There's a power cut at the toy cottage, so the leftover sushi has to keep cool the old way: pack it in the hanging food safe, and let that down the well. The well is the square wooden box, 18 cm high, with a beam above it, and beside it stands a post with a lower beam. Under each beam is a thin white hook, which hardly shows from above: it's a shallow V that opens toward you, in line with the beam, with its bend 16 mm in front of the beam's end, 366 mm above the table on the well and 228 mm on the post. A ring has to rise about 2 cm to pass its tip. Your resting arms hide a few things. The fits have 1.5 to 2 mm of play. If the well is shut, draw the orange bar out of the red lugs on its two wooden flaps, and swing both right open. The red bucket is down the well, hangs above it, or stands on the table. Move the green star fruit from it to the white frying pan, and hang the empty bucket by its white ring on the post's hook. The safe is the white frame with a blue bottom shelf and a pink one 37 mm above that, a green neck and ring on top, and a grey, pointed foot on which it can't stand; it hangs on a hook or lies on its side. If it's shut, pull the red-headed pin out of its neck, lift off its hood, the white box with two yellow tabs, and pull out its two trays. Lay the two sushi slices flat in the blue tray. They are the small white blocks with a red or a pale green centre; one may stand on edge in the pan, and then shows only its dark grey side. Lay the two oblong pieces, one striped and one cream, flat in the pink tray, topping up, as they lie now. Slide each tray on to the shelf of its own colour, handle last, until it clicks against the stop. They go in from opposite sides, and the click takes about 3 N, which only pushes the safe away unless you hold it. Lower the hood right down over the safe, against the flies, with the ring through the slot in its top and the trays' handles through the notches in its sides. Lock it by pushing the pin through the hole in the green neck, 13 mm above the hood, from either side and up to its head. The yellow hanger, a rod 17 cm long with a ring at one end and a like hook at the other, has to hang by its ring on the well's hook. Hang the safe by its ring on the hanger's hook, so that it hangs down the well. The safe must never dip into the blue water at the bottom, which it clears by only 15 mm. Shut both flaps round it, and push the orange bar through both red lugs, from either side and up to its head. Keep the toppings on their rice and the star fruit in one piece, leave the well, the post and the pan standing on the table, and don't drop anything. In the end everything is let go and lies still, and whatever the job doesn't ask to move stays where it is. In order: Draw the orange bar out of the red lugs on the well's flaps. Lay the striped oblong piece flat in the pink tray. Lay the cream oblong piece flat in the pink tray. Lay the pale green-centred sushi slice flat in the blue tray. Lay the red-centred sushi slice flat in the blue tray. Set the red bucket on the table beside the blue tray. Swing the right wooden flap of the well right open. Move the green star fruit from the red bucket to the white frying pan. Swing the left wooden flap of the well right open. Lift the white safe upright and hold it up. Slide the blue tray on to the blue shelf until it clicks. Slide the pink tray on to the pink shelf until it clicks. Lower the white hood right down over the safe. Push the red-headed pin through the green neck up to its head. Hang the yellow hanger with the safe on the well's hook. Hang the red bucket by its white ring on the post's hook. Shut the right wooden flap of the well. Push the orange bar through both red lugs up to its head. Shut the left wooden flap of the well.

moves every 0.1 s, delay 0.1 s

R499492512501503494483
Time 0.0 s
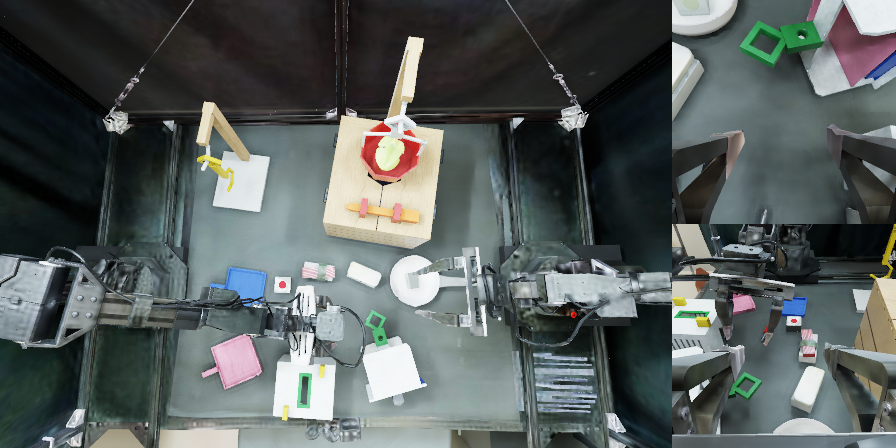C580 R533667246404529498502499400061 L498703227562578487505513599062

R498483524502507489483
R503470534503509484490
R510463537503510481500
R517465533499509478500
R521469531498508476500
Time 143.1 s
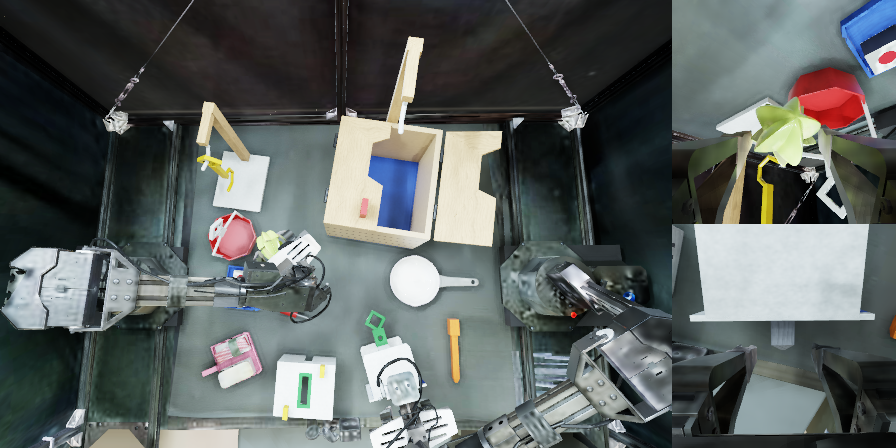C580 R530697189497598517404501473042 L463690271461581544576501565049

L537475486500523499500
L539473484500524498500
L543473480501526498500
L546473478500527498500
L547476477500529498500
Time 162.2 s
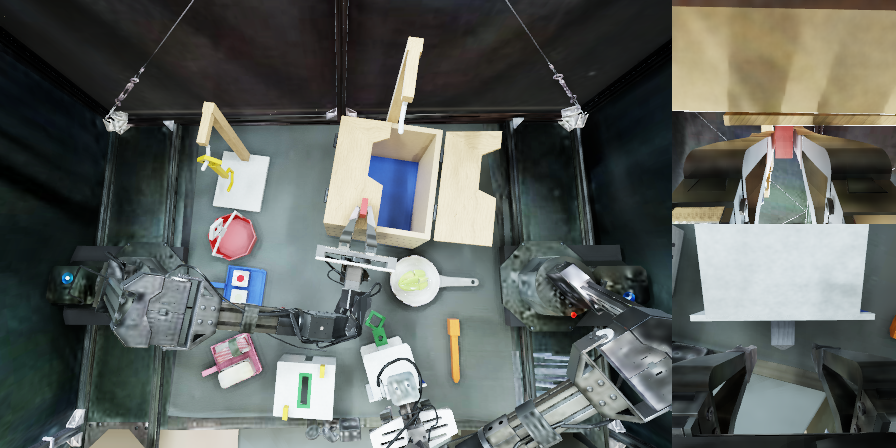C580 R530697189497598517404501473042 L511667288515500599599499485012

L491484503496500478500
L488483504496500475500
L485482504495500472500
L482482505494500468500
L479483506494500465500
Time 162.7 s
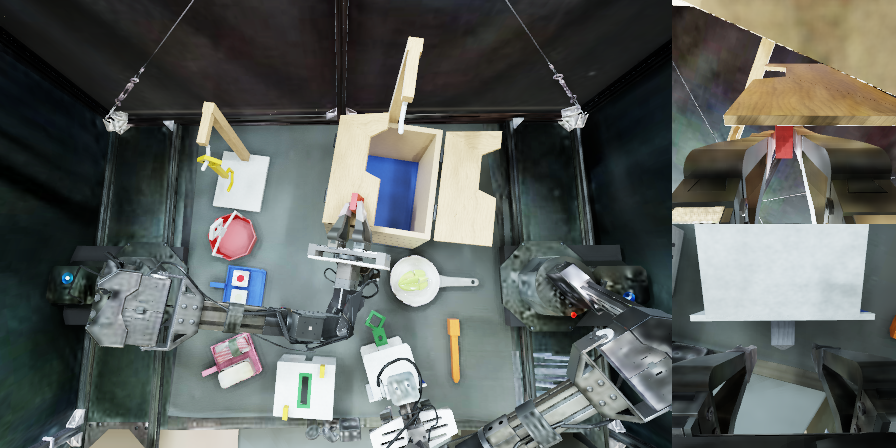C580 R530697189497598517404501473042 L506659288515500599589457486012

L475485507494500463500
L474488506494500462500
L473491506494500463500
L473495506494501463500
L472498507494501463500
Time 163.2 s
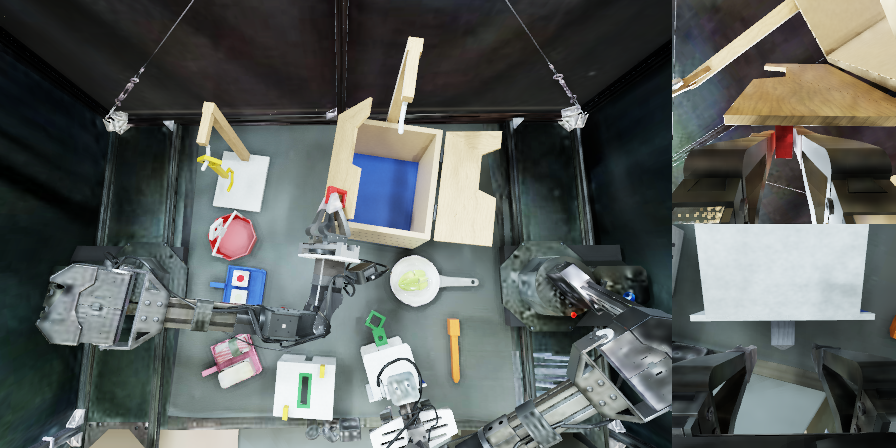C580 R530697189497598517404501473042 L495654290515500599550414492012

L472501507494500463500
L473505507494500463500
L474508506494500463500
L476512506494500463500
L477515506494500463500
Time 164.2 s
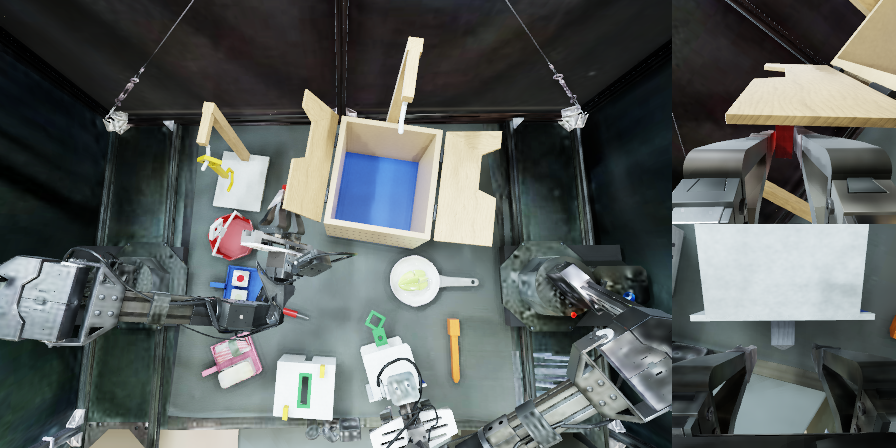C580 R530697189497598517404501473042 L474663293516501599438423510013

L493523503496500471500
L496522502497500475500
L498521502498500478500
L500520501498500480500
L500520502498500481500
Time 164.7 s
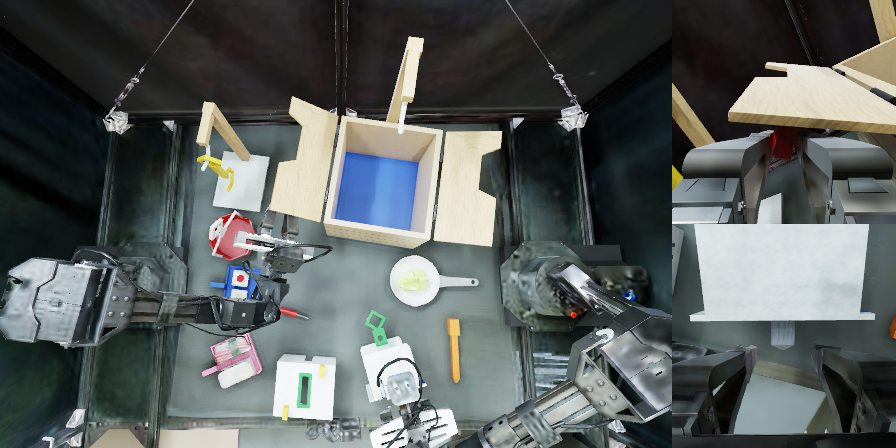C580 R530697189497598517404501473042 L471671294515501599410459514013

L502514501499501489500
L501509501500501497500
L502505501
L501505502
L502504501
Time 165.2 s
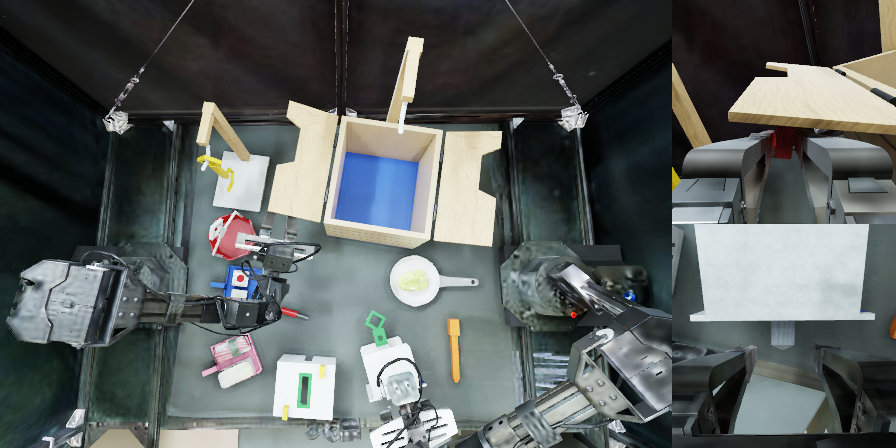C580 R530697189497598517404501473042 L470674294515501599405473515013

L502504501
L501504501
L501505501
L501505501
L502505501
L501505501
L501503501
L501504501
L501504501
L501503501
L501504501
R498509505501501500505 L501504501
R495517509501501500505 L501503501
R496516509 L501503501
R498516510 L500503501
R498516509 L501503501
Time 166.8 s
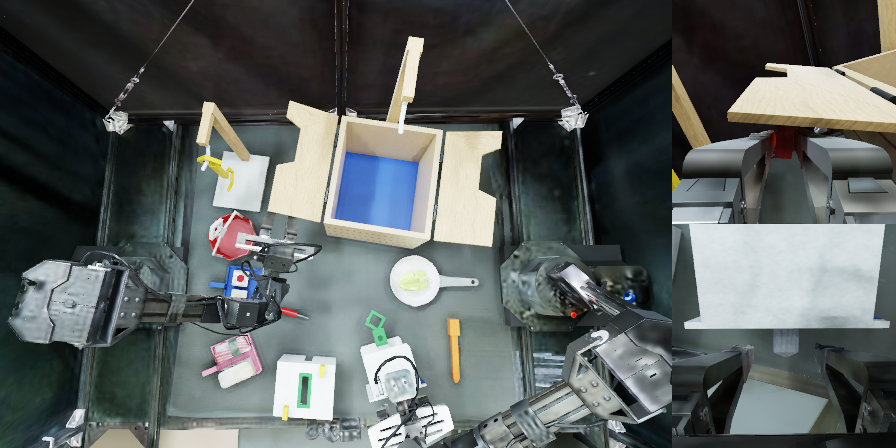C580 R530700189496598518404501473046 L471674294515500599405472515013

R499515508 L500503501
R499513507 L501502501
R499512507 L501503501
R499512507 L501504501
R500511508 L500503501
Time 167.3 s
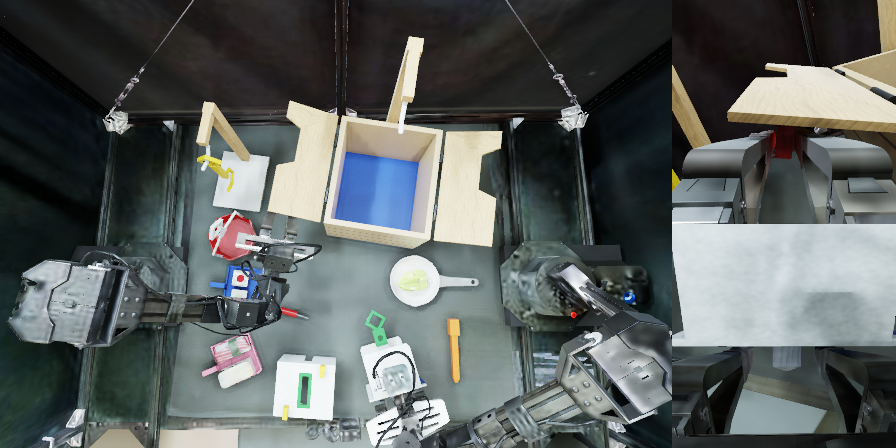C580 R529706190496598518404501472046 L471674294515500599405472515013

R500507507 L500504501
R500504506 L501503501
R500502503 L501503501
R503503501 L501503501
R503502500500501499500 L501503501
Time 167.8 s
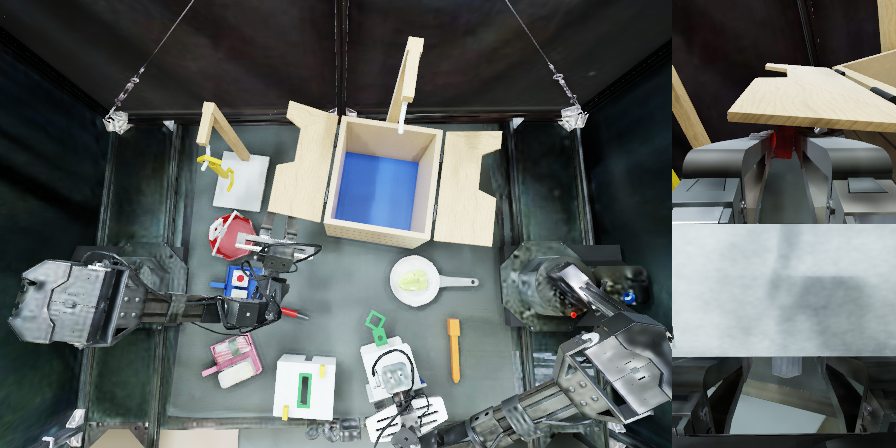C580 R529707191496598518404501473046 L471674294515500599405472515013

R502502502 L501503501
R502502501 L501503501
R502502502 L501503501
R502502501 L500503501
R502502501 L501503501
L501502501
R501502502 L501504501
R501502502 L501503501
R502502501 L501503501
R501501501 L501503501
R501501501 L500503501
L501503501
L501503501
L501504501
R500501502 L500503501
L500503501
L501503501
L501503501
R501501501500500500460 L501503501
R500501500500500500460 L500503501
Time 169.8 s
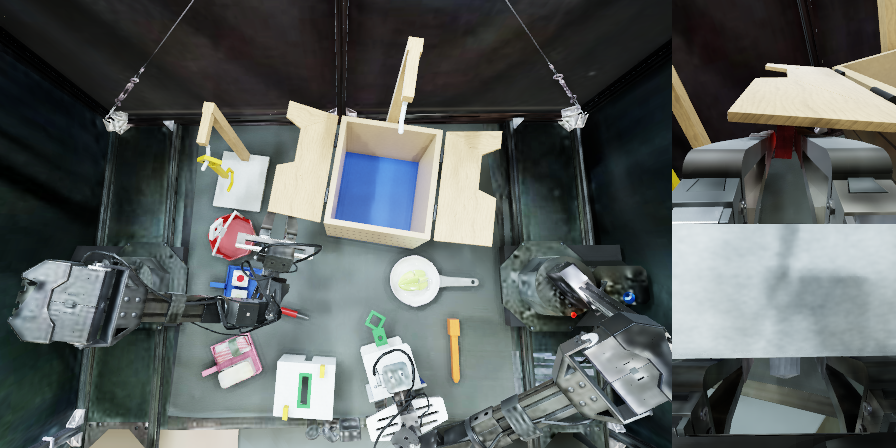C580 R530708191497598518404502474039 L471674294515500599405472515013

R500500501500500500468 L501503501
R500500500500500500480 L500503501
R500500500500500500480 L501503501
R499500500500500500480 L500503501
L500503501
L501503501
L500503501
L501503501
L501503501
L500503501
L500503501
L500503501
L500503501
L500503501
L501503501
L500503501
L501503500
R499484499500499501490 L501501501500500500530
R497467498499498503490 L500499501500500500530
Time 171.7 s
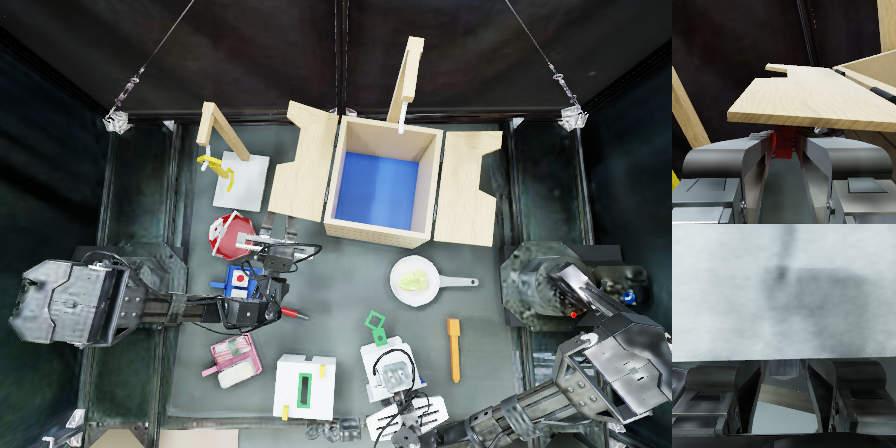C580 R530708191497598518404502473022 L471674294516499599405472515013

R497457497498499503490 L499499500500499500520
R496451498498500504490 L498499499
R496449501497498504490 L496501489
R495447504496497505490 L495502480
R496444506494494506490 L493503467499499502500
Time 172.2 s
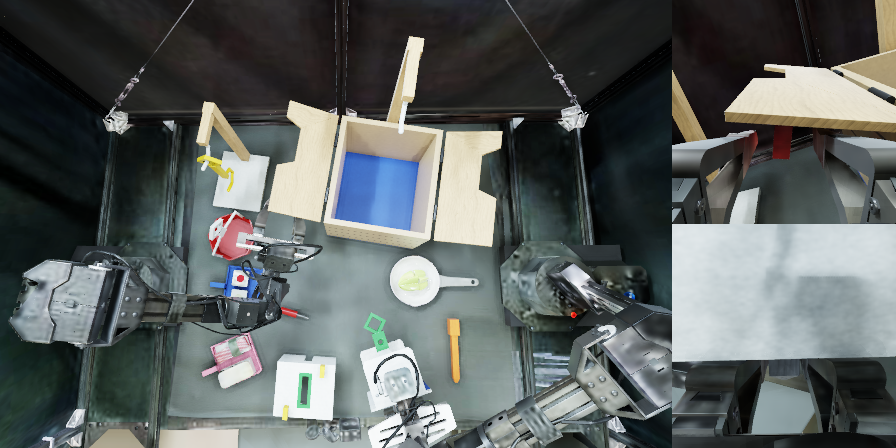C580 R529694191496598517405501470022 L471675293516499599405472515041

R497443509493493508490 L491504459
R499446511493490510490 L482501461495496508500
R499449511492488511490 L473499467491492513500
R495460510493486513490 L466499473487491517500
R490468510493485515490 L462501475485491519500
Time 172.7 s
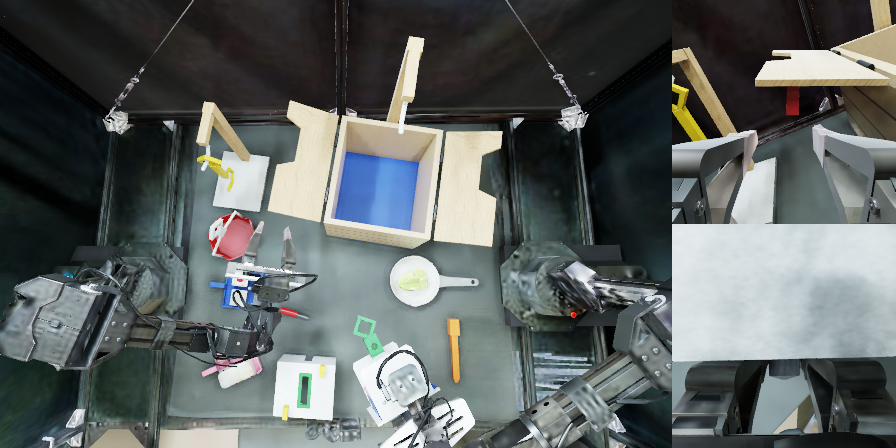C580 R528673194483598506412488454022 L465675279511507599408462513041

R483479508494484517490 L461504475482494520500
R477487507495483518490 L462505476480496520500
R472496505496483520490 L463506477478500519500
R470501504496484521490 L464506479477502518500
R469503503497484522490 L467506480476505516500
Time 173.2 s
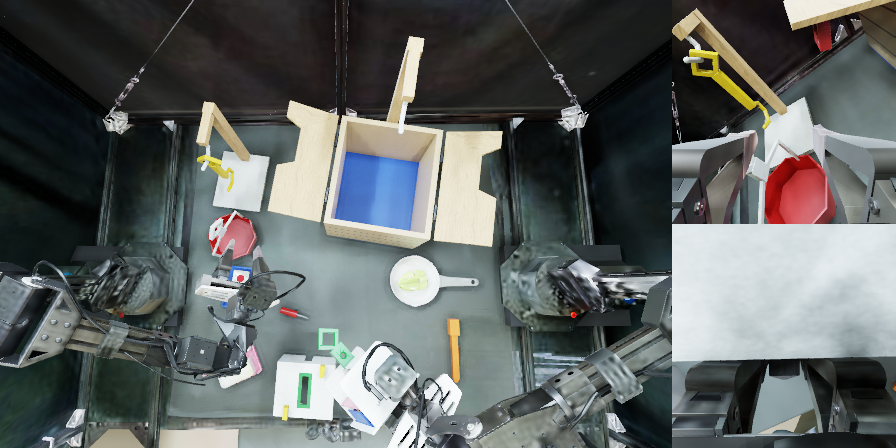C580 R519667195460591490434464435022 L450676270500536593422442522041

R469502505498485522490 L469507480475507514500
R471500507500486523490 L471508479474510512500
R473498508501487524490 L473509477474511511500
R476496509503487525490 L474509475475514510500
R478493510504487526490 L476508474476515508500
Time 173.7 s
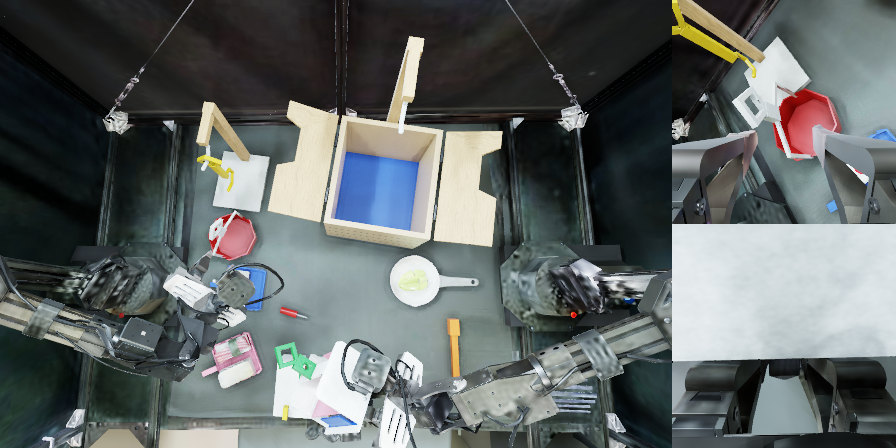C580 R506670197437574477466447422022 L439678262502568573438444554041

R482490513505489526490 L478508472476517507500
R485488513505490526490 L479507471477518506500
R488485514506491526490 L480506470477519504500
R491485516506492526490 L480505469478520503500
R494482517507493527490 L483505469479521501500
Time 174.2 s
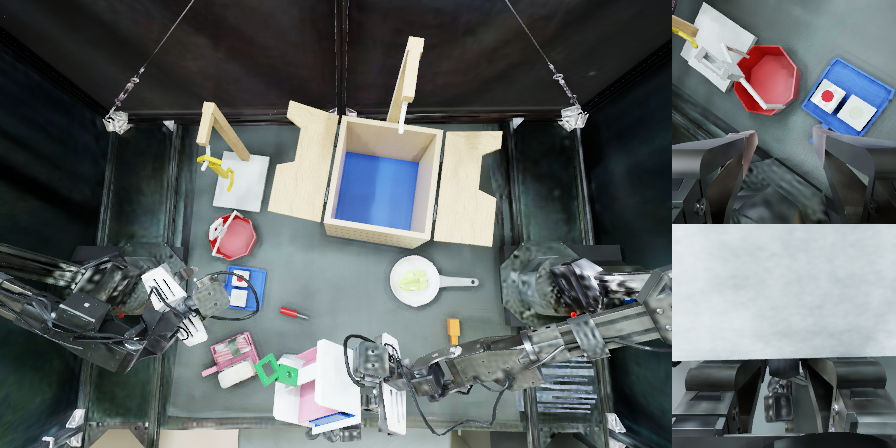C580 R499669201420552470497447415022 L431679253512588547457462582041

R497482518507495526490 L484506469479522500500
R498486519508497525490 L486511473480522499500
R498490519508499524490 L489515476481522498500
R495496518508500523490 L494524483483520496500
R492502517508501522490 L498530488484519494500
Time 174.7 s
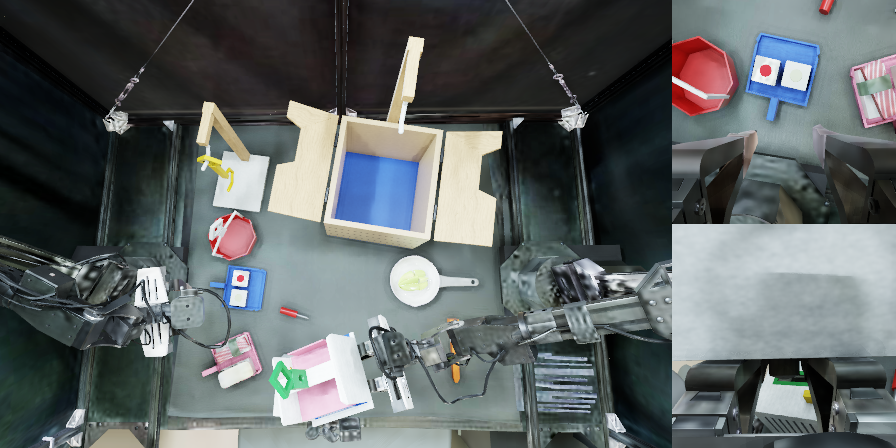C580 R496663208408520468525467409022 L425683241527596510492492599041

R488505515508502521490 L502535497488514492500
R484506514507502519490 L505536504491509491500
R485511513506503517490 L508536509494506489500
R484514513506503517490 L508535513495503488500
R486515512507504518490 L506531516499500488500
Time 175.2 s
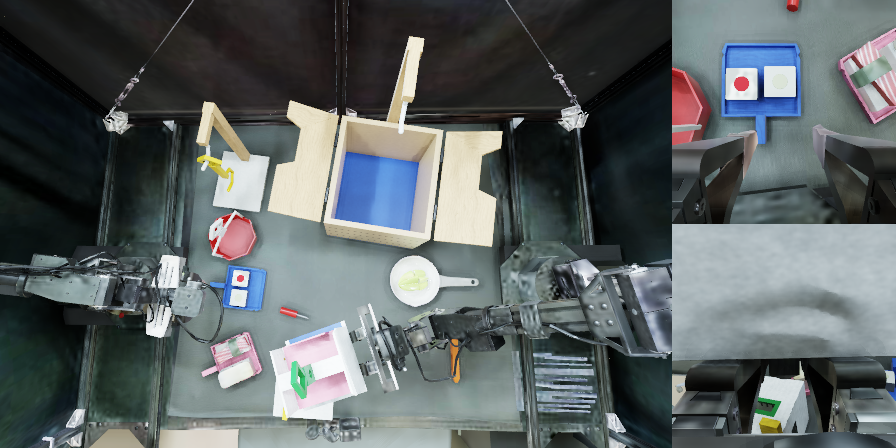C580 R490668214405497470530488405022 L426697244541591492513502599041

R488516514507505518490 L506526519501497488500
R493507510504504512490 L503517510501498493500
R496499506500502507490 L502508504499497497500
R498494504499501504490 L501503497
R499495503 L501502496
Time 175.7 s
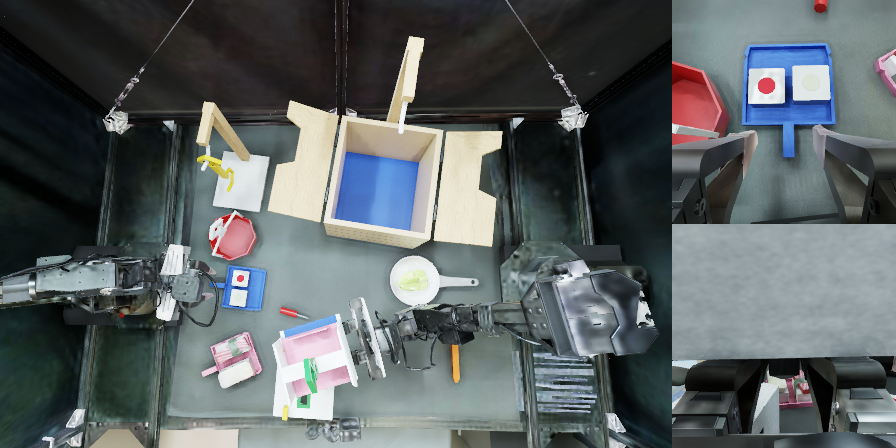C580 R487675217405484473527501404022 L427705250553585496512497599041

R500494503 L501502496
R500494504 L501501496
R500494503 L500501496
R500494503 L500502496
R499494503 L500502496497500501500
